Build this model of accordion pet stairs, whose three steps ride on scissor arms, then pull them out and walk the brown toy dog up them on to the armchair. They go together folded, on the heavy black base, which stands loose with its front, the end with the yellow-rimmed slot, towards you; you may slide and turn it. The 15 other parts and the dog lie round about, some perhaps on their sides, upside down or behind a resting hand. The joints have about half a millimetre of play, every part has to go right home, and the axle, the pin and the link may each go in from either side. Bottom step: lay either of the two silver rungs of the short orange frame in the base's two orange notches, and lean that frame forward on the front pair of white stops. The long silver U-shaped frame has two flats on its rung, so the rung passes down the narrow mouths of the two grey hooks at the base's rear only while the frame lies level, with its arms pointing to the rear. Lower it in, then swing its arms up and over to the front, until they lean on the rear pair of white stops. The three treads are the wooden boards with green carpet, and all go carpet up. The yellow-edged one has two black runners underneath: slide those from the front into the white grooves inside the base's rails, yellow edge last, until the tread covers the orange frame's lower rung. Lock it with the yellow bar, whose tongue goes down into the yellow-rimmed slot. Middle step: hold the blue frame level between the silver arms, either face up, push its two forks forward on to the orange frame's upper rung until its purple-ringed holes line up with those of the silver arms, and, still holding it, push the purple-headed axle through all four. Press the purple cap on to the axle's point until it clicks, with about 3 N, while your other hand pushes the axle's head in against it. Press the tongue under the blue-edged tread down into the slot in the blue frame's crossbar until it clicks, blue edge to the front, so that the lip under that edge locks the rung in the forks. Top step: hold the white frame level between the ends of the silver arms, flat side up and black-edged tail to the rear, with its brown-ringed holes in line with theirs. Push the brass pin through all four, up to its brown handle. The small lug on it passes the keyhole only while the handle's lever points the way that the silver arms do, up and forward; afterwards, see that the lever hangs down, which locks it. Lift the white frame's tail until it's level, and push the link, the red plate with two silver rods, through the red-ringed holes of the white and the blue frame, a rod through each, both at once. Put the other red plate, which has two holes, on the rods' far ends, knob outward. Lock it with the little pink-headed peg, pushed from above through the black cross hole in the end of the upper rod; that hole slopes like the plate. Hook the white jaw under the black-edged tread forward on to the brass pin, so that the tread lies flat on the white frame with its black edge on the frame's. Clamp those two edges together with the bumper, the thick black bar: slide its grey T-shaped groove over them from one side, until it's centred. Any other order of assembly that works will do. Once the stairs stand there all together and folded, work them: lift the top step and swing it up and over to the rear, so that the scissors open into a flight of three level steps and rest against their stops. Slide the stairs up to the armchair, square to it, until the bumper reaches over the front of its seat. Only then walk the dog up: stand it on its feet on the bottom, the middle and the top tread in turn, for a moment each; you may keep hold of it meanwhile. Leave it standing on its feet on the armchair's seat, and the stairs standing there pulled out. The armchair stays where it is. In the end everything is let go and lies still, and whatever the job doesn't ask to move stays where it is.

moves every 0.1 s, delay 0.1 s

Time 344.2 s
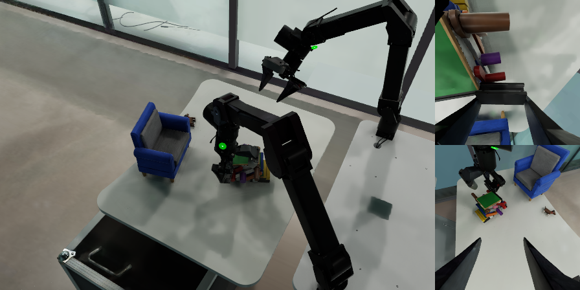C549 R542715489442561446431500573074 L507743431496599485483485403071

L501503513512496499490
L501503516510497499490
L501502518509498499490
L502502518508498500490
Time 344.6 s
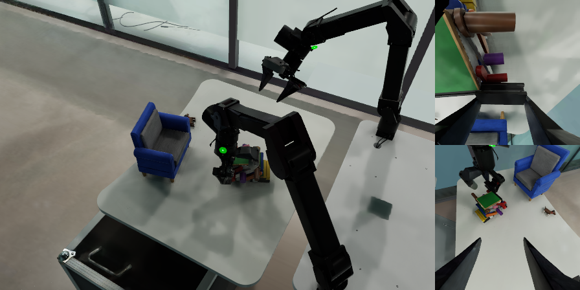C549 R542715489442561446431500573074 L507744432497600493487492401071

L502501518508498500490
L501501516507499500490
L501501516507500500490
L501500516507500500490
